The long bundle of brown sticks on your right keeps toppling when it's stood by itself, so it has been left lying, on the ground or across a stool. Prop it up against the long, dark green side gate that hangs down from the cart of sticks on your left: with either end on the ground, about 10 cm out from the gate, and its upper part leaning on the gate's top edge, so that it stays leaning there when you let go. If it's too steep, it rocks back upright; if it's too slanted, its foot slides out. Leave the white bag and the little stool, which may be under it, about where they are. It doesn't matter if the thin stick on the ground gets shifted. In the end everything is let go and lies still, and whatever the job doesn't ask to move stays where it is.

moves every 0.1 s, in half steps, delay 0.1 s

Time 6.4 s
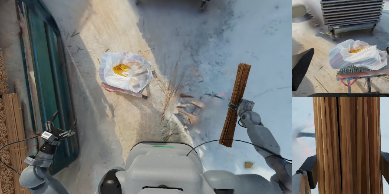C582 R641825258509594532597500475070e638693167 L388682250536524590593501463102e398693104

R478358523517478508490
R474362522522474512490
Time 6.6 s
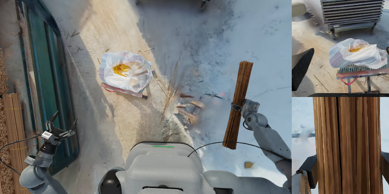C582 R640812258504593536598503480070e641678168 L388682250536525590593501463102e398691104

R471370518523470514490 Le503466488
R468388506521468515490 Le503464488
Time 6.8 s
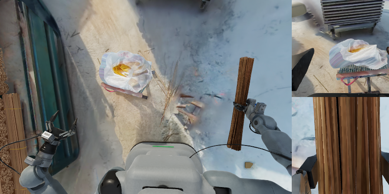C582 R637798260496590543599510490070e640661170 L388682250536524590593501463102e398690103

R468398504521470515490
R465402510525470516490
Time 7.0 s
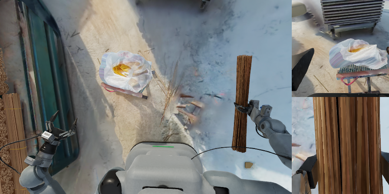C582 R633788259485587547599516502070e638649172 L388682250535525590593501463102e398687103

R461398515527470517490
R454398518527470517490
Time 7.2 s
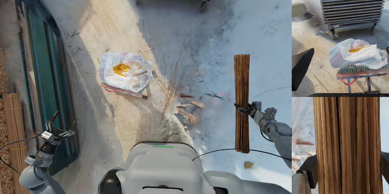C582 R629779258474581552596522515070e636643173 L388682250535525590593501463102e398687103

R452400517525472516490
R444402517526472519490 Le501480494
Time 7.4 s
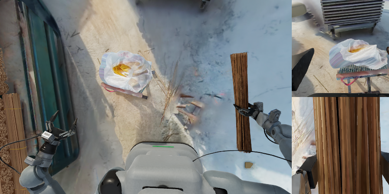C582 R624770258463575554593527526070e635639172 L388682250536525590593501463102e398686102

R436404515526472521490 Le501480494
R430408516526472521490
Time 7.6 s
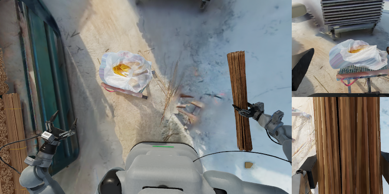C582 R618762258452568555587531538070e634637171 L388682250536524590593501463102e398685102

R426410515528474521490
R416414514528474521490 L513496497
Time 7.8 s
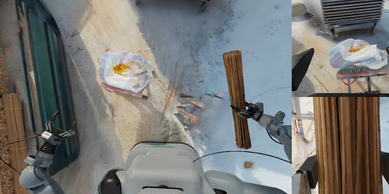C582 R611754258441560555580534549070e634636170 L388682250535525590593501463102e398685102

R406418512527474523490 L526492494
R395422509529472526490 L552488490500512498500
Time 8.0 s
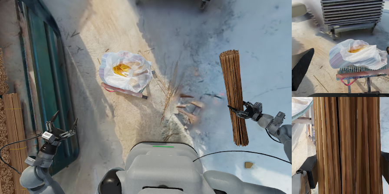C582 R603747258433551554573536558070e635637169 L389682250535524590593501463102e399685101

R392420510529474526490 L569484486500522498500
R389424506529474526490 L569484486500526498500
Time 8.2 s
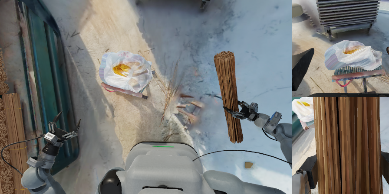C582 R593742258424541551564537567070e636640168 L395680249540524588591501459102e399685101

R384426502531474526490 L563486489500526498500
R379432499530476528490 L558486490503526497500
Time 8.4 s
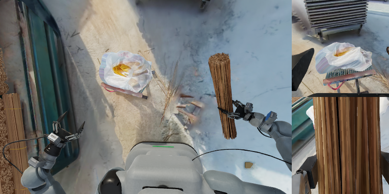C582 R583736258417530547555535575070e637644167 L402679247549524584587500450102e398684102

R376434494530476528490 L554486489503526497500
R372436491532476529490 L554488489501526496500e475486518
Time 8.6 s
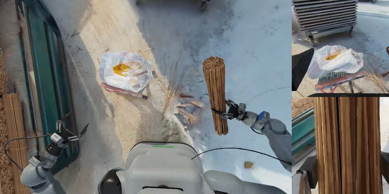C582 R571732257411518542546533582070e639650167 L408677246557522579581500442102e396684104

R371438489532478529490 L554486489501526496500
R369442486532480529490 L554488489500526498500
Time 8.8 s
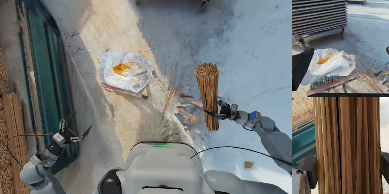C582 R559728255407507536536529589070e640659168 L414676244564521574576499434102e393683106

R368446484532482530490 L554486489500526498500
R369448482534482531490 L557486487501526496500
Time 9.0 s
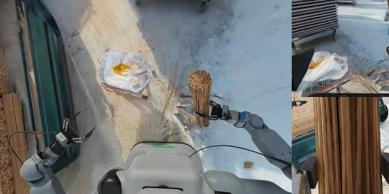C582 R546726253405496530528523593070e641670168 L420675243571521567569499428102e390682108

R371452480534484529490 L556486489501526496500
R373454481531488524490 L556488489501528496500
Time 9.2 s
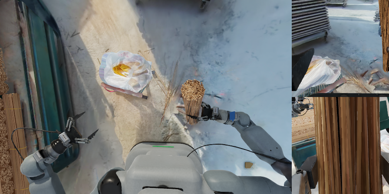C582 R533724250404485522520515597070e640683170 L426673242577519561562498422102e387682111

R373456479527490523490 L557488487503528497500
R374460475522492520490 L555488487501526496500
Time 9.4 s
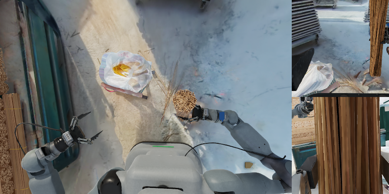C582 R521723248404477517515507599070e637696172 L432672240583518552554498416102e384681115

R373466471517494516490 L557486487500526498500
R374466469511496513490e441610506 L559486488500528498500
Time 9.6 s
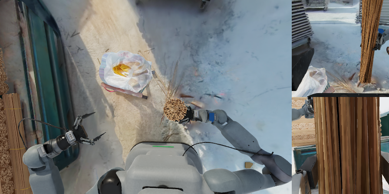C582 R508722246405472513513502599070e633708174 L438670239588517545546498411102e380681119

R374466469509496513490e434608502 L557486485501528496500
R387462472507500512490 L557486485501526496500
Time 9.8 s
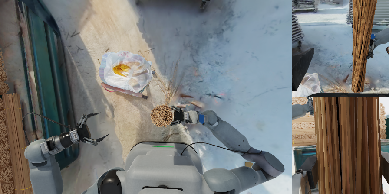C582 R495723242405470511511500599070e627718175 L444669238592517536537498407102e377680123

R397462474504500509490 L559486486501526496500
R416466475502498507490 L561486486501522496500
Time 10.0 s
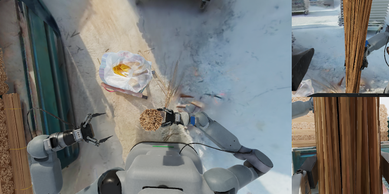C582 R484722240405469511512499599070e621726175 L449667236595515528528498404102e374679128

R429462478504498507490 L559488488500518498500
R452464486504500507490 L544492490500510498500
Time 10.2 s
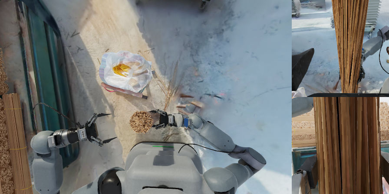C582 R476723238405470511512499599070e617731176 L455666235597514521521498402102e371679133

R466464487504500509490 L531494491
R483464494504500507490 L516496496
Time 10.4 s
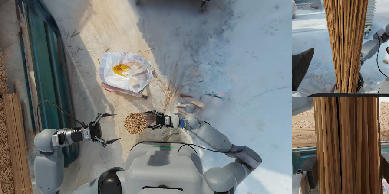C582 R472722237405469511512499599070e615733177 L459665234597514518518498402102e370679135

R493466496502498507490 L507498498
R499468498502498507490
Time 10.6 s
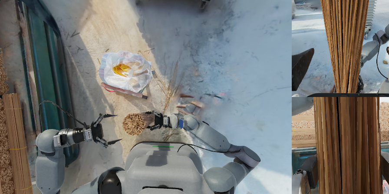C582 R470722237405469511512499599070e614734177 L461665234597514518518499402102e370679135

R499468498504500507490
R499470498504500507490
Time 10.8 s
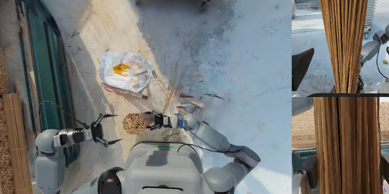C582 R470722237405469511511499599070e614734177 L461665234597514518518499402102e370679135

R499468498504500507490
R499472498503500505490
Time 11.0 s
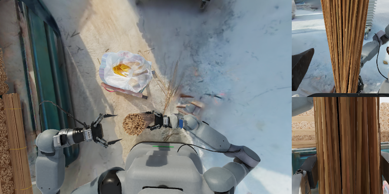C582 R470721237406468511512499599070e614734177 L461665234597514518518498402102e370679135

R499482498
R500490502
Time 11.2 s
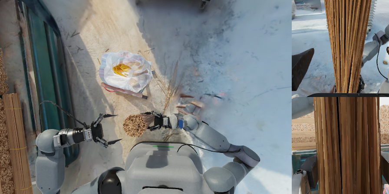C582 R470719236406467510511498599070e613735177 L461665234597514518518498402102e370679135

R501496502
hold
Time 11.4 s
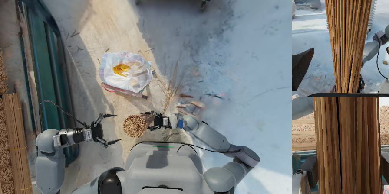C582 R470718236406467510511498599070e613735178 L461665234597514518518498402102e370679135

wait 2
L516500502
L534502504
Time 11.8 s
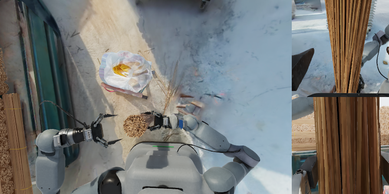C582 R470718236406466510512498599070e613735178 L461665234597513518518498402102e370679135

L559506502501502504500
L573508504
